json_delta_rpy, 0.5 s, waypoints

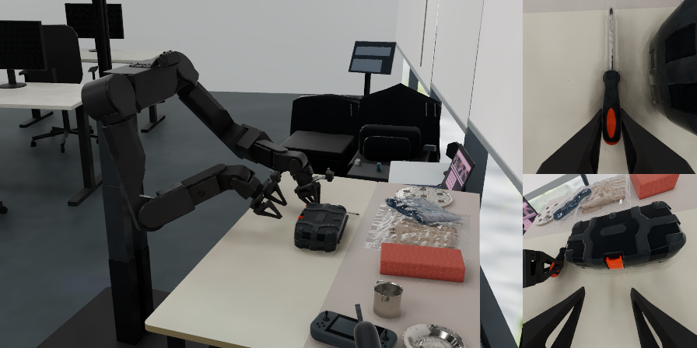R 466 16 73, 75 23 -62, 8 -96 -26, 66. L 533 203 19, 42 1 -91, 0 -100 0, 26. Camera 998 -1598 813, -33 88 -34, 94 35 0

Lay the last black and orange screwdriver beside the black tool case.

{"right": {"position": {"x": 0.0, "y": 0.1, "z": -0.1}, "rotation": {"roll": 0.1, "pitch": 0.0, "yaw": 0.0}}, "left": {"position": {"x": 0.2, "y": -0.9, "z": -6.1}, "rotation": {"roll": -0.3, "pitch": 0.3, "yaw": 0.2}, "grip": 0.45}}
